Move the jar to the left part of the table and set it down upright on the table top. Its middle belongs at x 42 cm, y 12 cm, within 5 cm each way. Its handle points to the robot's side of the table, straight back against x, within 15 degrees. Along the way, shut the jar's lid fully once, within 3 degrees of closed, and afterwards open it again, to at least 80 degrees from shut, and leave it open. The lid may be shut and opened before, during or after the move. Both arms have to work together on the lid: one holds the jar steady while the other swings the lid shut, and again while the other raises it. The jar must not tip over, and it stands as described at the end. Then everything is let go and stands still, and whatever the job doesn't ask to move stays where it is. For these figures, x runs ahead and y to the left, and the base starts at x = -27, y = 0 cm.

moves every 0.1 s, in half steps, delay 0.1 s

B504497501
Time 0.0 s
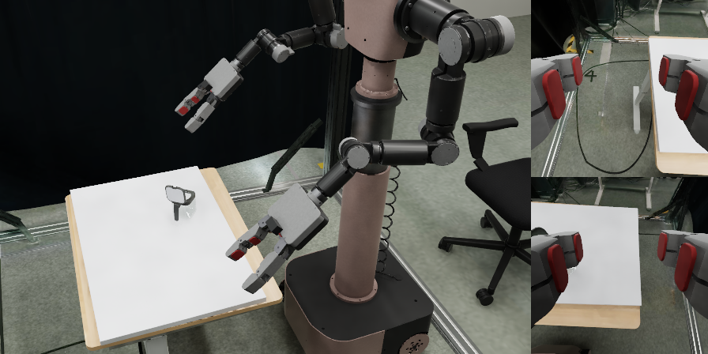C534 R423757724430566474463497593104e548696778 L481758526430566473464501593104e611694572 E500561

R503500497 L507508498 B508495502
R503500497 L506508500 B513492503
L504506500 B515490504
L503506499 B516489505
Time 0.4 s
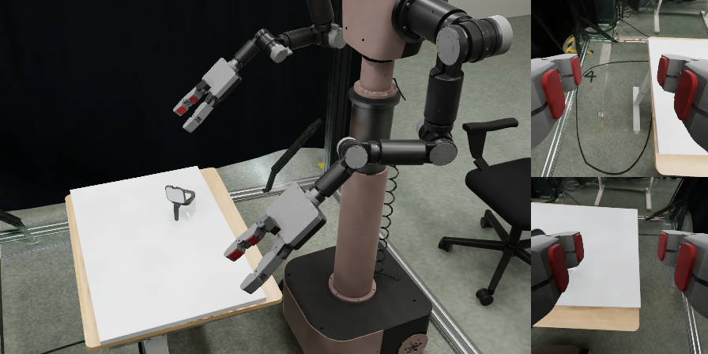C534 R420757723430566473462497593106e546696778 L479758526430566472464501593106e609694573 E500561

L503506499 B516489505
L503504499 B516489505
B516489505
B516489505
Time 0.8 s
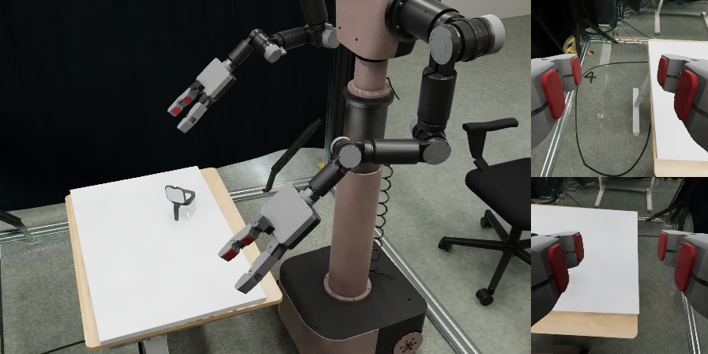C534 R415757723430566473461497592106e540696779 L476758526430566472463501593106e605694574 E500561

B516490505
B516490505
B516490505
B516489505
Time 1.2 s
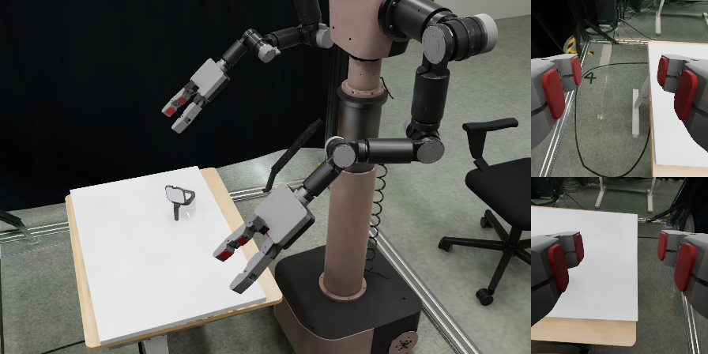C534 R410757722431566472460497592106e534696779 L472758525431566471462501593106e601694575 E500561

B516489505
B516489505
B516489505
B516489505
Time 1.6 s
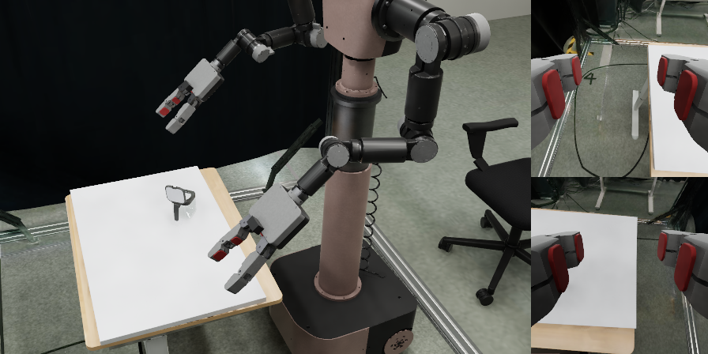C534 R404757721431566471460497591106e529696780 L469758525431566470461501592106e597694576 E500561

B516489505
B516489505
B516489505
B516489505
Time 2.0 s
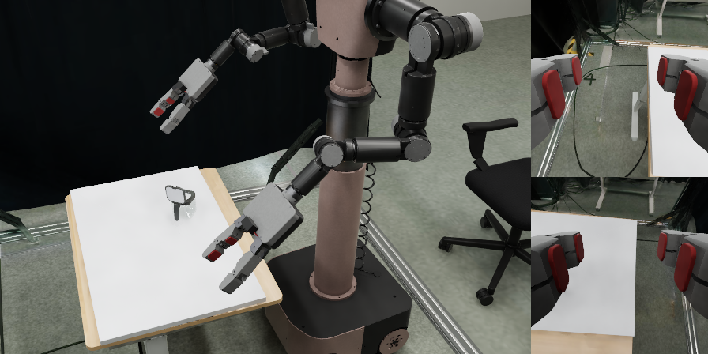C534 R399757721431566471459497591106e523696780 L465758525431566470461501592106e593694577 E500561

B516489505
B516490505
B516490505
B516490505
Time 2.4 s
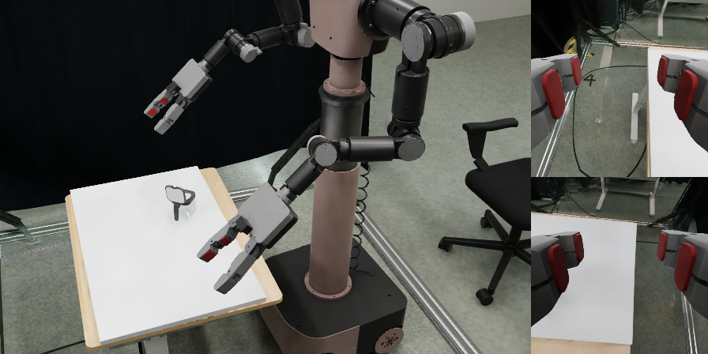C534 R394757720431566470458497591106e517696780 L462758525431566469460501592106e590694578 E500561

B516489505
B516489505
B516489505
B516489505
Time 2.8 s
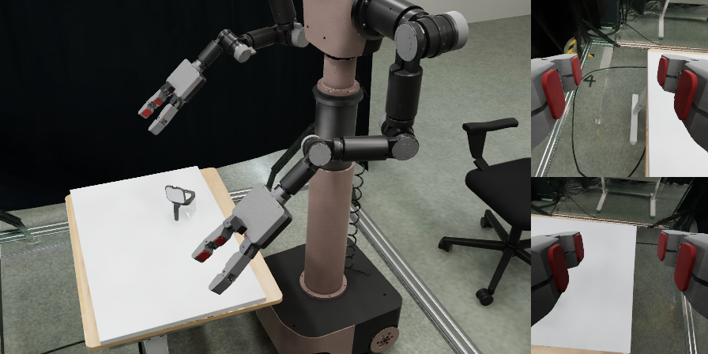C534 R389757719432566469457497590106e511696781 L459758524432566468459501591106e586694579 E500561

B516489505
B516489505
B515489505
B515489505
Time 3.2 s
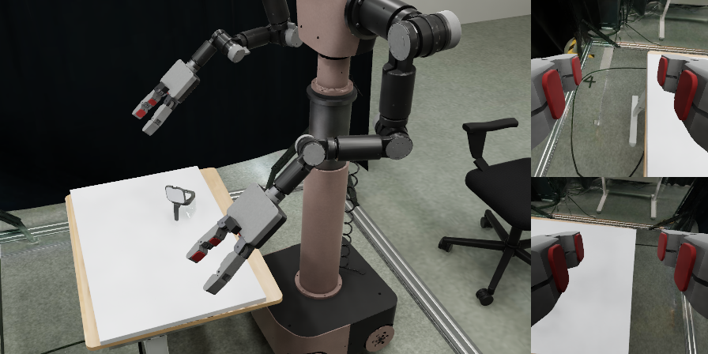C534 R383757718432566469456497590106e505696781 L455758524432566468458501591106e582694580 E500561

B515489505
B516489505
B516489505
B516489505
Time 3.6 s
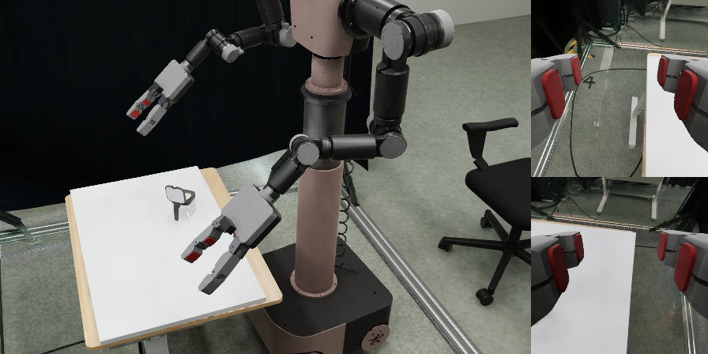C534 R378757717432566468455497589106e500696781 L452758524432566467457501590106e578694581 E500561

B516490505
B516490505
B516490505
B516489505
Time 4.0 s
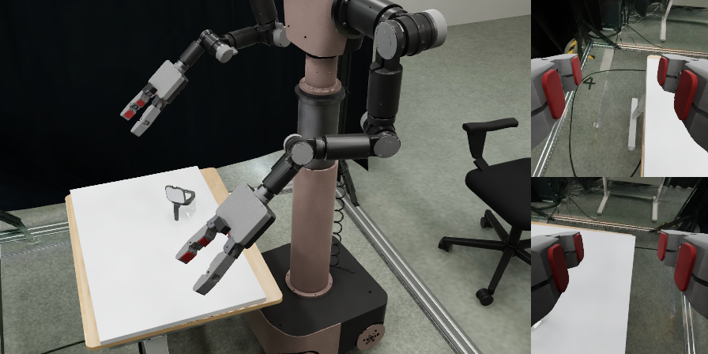C534 R373757716433566468454497589106e494696781 L449758523433566467456501590106e574694581 E500561

B516489505
B516489505
B516489505
B516489505
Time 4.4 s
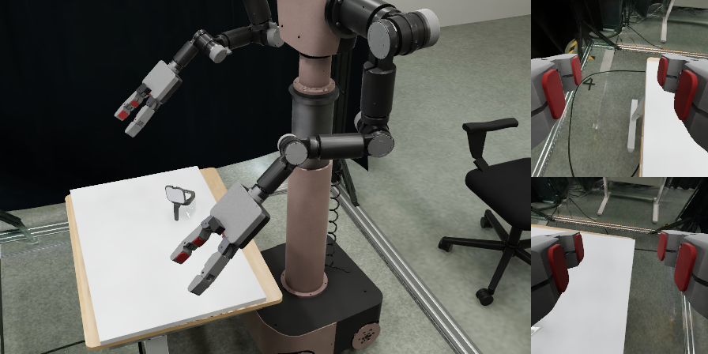C534 R368757715433566467454497589106e488696781 L445758523433566466455501590106e570694582 E500561

B516489505
B516489505
B516489505
B516489505
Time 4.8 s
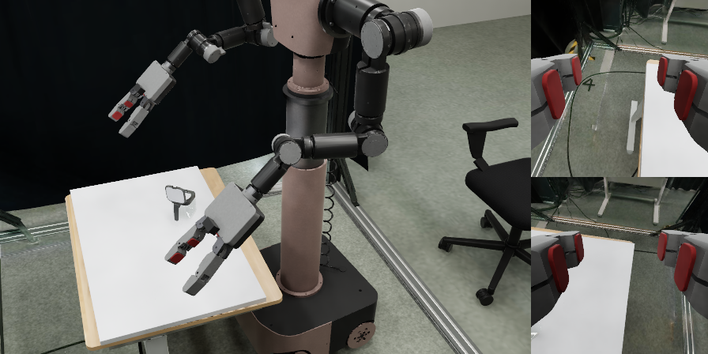C534 R363757713433566466453497588106e482696781 L442758523433566465455501589106e566694583 E500561

B515489505
B515489506
B515489505
B516489505
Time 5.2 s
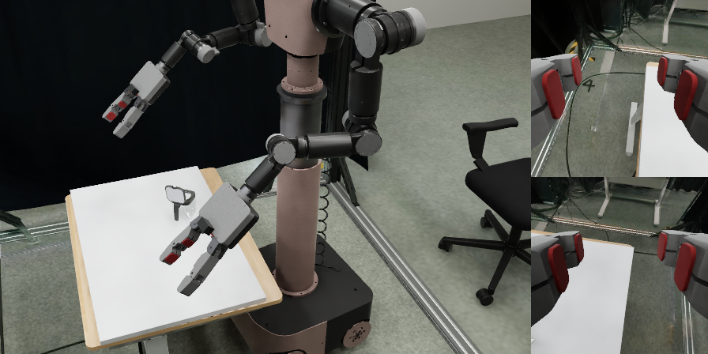C534 R358757712434566466452497588106e477696781 L439758522434566465454501589106e563694584 E500561

B516489505
B516489505
B516490505
B516490505
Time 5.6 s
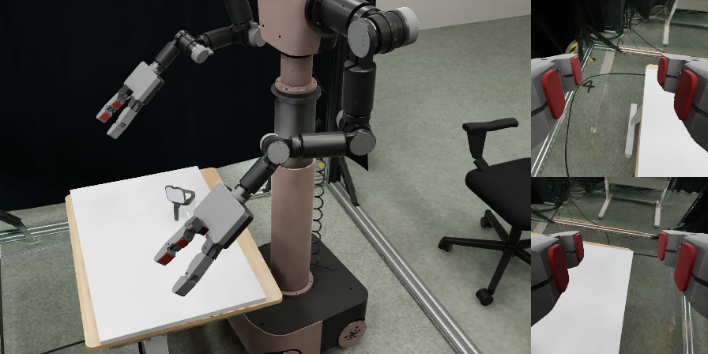C534 R353757711434566465451497587106e471696781 L436758522434566464453501588106e559694584 E500561

B516490505
B516489505
B516489505
B516489505
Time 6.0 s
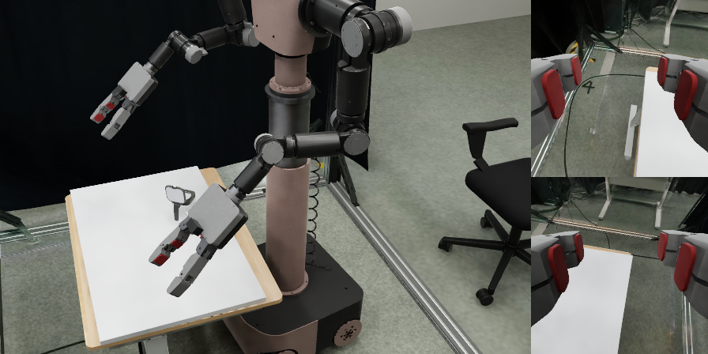C534 R348757710434566464450497587106e465696780 L432758521434566463452501588106e555694585 E500561

B516489505
B516489505
B511492504
B507494503
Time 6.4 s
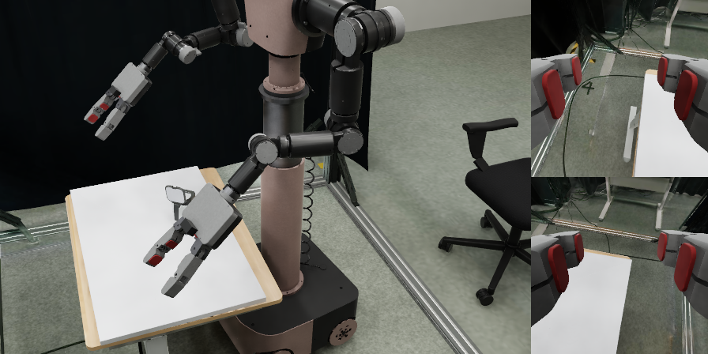C534 R343757708435566464449497586106e460696780 L429758521435566463451501587106e551694585 E500561

hold
hold
hold
hold
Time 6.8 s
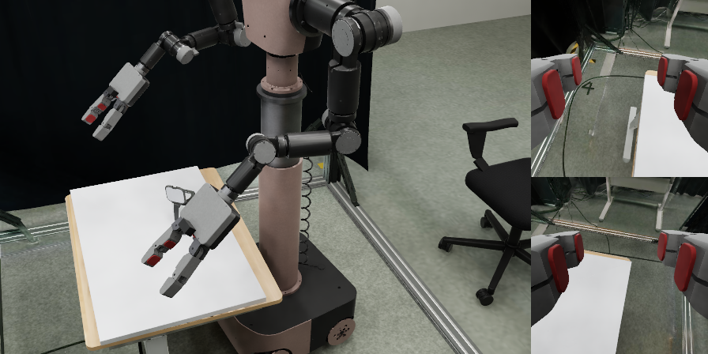C534 R342757708435566464449497586106e459696780 L429758521435566463451501587106e550694586 E500561

hold
Re500500500
R504502498497502498500e501500498
R507504495494506494500e501500498
R513508494493508492500e500500496
R518508489492510491500e501500494
R521510487488512489500e503502495
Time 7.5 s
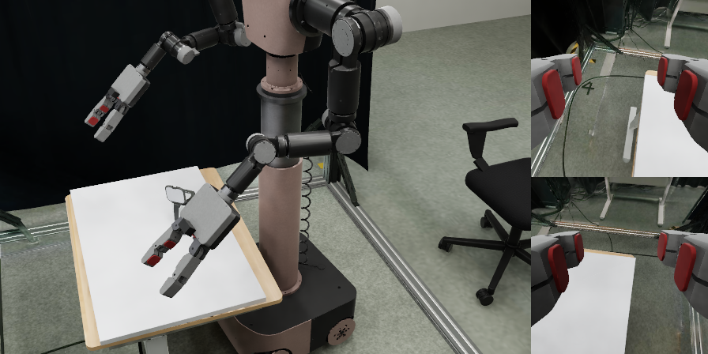C534 R345759706437568464455505589106e459696780 L429758521435566463451501587106e550694586 E500561

R525512485486514485500e501502494
R528514484485516482500e502502492
R532514481485518482500e503502490
R534514481483520481500e505502491
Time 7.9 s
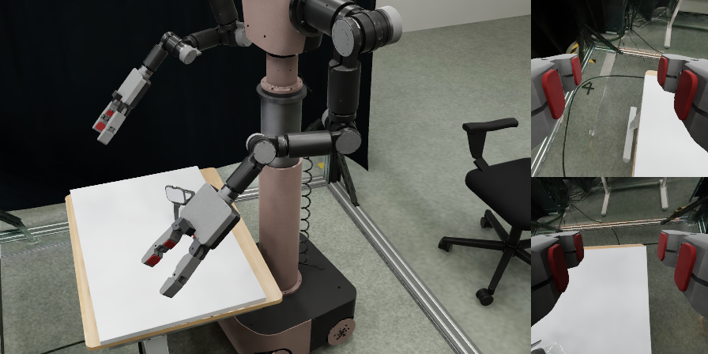C534 R351762703441572464468521593106e459696778 L429758521435566463451501587106e550694586 E500561

R538514478482522480500e505502491
R543514478481524477500e505502491
R544516479480524475500e504502489
R545514478480528475500e505502487
